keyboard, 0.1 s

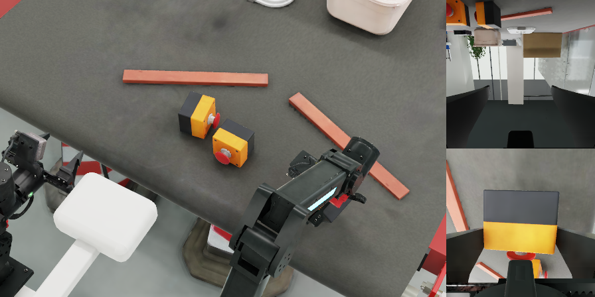R 215 1253 783, -4 91 42, -68 29 -67, 79. L -328 1154 833, 51 12 85, -86 0 52, 84. Camera 1350, 0 81 58, 100 0 0

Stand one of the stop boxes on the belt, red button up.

R> d4 s5 i3 e2 j2 x20
